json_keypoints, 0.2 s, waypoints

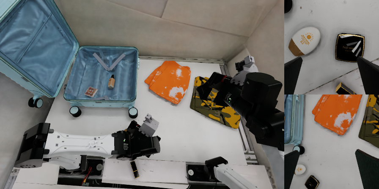R 249 -229 361, 88 18 -45, 4 -95 -31, 95. L 122 26 110, 62 -27 -74, -50 -86 -11, 92. Camera -91 23 840, 54 1 -84, 5 -100 2
{"right": {"points": [143.4, -251.1, 414.3, 246.3, -174.6, 378.7, 250.8, -283.5, 342.8]}, "left": {"points": [47.5, 58.1, 198.6, 94.1, -21.9, 103.9, 150.3, 74.2, 116.7]}}

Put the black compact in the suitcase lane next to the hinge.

{"right": {"points": [143.4, -251.1, 414.2, 246.2, -174.6, 378.8, 250.8, -283.5, 342.8]}, "left": {"points": [40.9, 37.9, 172.6, 82.2, -57.7, 90.3, 146.7, 35.5, 92.5]}}
